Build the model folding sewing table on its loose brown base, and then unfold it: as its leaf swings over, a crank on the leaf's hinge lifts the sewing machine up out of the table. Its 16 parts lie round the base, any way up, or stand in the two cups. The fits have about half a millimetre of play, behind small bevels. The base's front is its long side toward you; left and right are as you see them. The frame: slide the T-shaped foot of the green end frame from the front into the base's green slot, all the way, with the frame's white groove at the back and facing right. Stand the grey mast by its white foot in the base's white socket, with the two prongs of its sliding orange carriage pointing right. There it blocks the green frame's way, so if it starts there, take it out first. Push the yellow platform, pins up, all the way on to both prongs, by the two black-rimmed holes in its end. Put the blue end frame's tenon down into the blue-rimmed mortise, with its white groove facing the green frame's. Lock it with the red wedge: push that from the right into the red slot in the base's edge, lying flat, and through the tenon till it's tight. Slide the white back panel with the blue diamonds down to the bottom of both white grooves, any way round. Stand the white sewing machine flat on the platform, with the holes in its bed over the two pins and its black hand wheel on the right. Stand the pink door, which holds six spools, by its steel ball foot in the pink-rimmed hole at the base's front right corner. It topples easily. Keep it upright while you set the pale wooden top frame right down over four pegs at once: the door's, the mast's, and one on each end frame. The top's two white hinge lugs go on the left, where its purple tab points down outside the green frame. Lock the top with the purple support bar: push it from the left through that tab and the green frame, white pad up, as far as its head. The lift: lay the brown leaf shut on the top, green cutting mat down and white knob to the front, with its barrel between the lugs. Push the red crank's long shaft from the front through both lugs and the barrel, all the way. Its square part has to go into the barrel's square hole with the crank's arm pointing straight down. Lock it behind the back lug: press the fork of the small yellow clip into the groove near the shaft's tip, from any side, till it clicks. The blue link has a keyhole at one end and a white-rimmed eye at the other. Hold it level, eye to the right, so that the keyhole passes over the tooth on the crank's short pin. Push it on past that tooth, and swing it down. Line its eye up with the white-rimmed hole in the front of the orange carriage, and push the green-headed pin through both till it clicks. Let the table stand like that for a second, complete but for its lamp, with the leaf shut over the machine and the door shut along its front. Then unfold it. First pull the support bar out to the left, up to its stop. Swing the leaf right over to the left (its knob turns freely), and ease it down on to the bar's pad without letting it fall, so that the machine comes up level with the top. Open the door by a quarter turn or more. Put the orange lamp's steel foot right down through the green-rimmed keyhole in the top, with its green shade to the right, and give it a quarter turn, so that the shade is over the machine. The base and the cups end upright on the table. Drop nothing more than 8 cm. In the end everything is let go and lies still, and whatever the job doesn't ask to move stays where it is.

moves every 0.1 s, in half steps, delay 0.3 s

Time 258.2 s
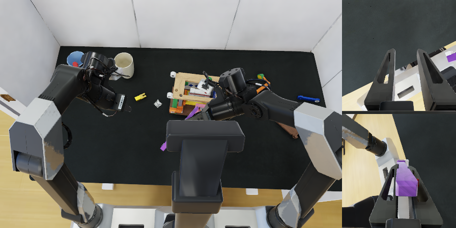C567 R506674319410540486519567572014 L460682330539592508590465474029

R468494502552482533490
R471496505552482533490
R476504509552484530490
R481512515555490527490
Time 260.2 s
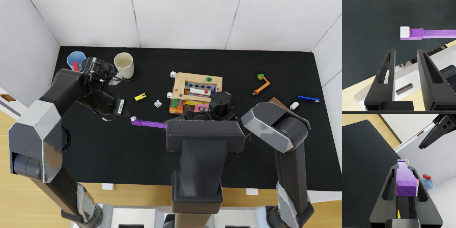C567 R492688320401503485488425565014 L460684328538592507590465476029

L514530504498502501500
L514530501
L511528501
L508524501
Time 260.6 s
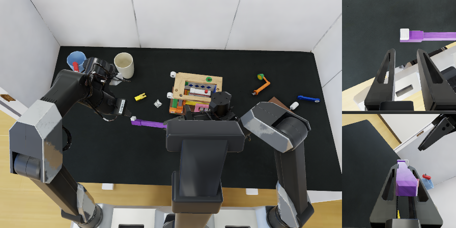C567 R492688320401503485488424564014 L461687329538592507590465475029

L507520499
L507516499
L504514499
L504514499
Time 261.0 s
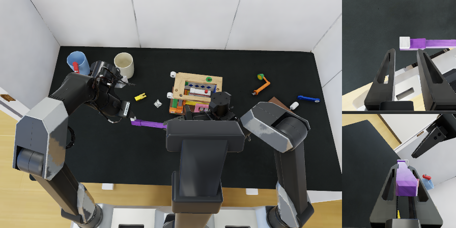C567 R491688320401503485488424564014 L463692329537592506590465475029

L506514501
L506514501
L503510500
L502504499
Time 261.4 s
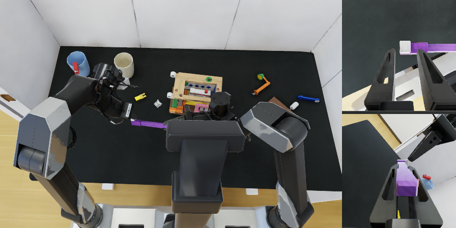C567 R491688320401503485488424564014 L464694329538592506590465475029

hold
hold
hold
hold
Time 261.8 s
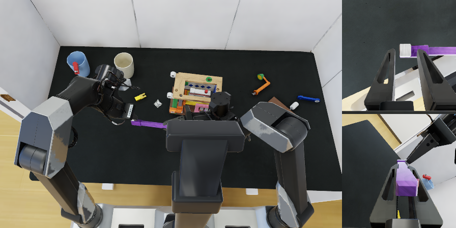C567 R491688320401503485488424564014 L464695329537593506590465475030

L500500500500500500470
L500500500499500498470
L500500500499500498485
L500500500499500498487
L502498499499500498487
L502498499500500500487
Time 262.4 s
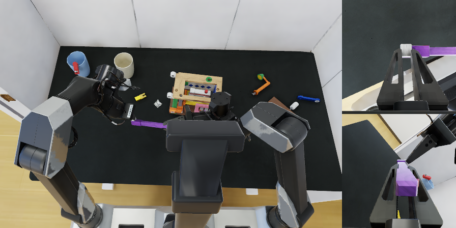C567 R492688320401503485488425565014 L464695329537593506591465475014

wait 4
R500500500500500500515
R500500500502500499515
R500500500500500500511
hold
hold
hold
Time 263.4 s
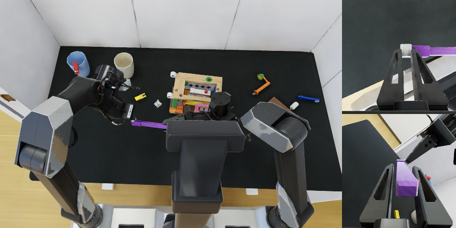C567 R492688320401503485488424564027 L464695329537593505591465476014

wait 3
R517500505
R529500507
R533500509
R529498507
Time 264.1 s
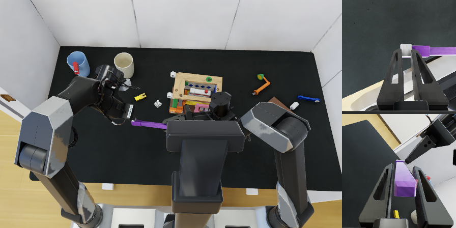C567 R492688319401502484488424564027 L464695329537593505591465476014

R518498503
R514498504
R515500503
R518500503
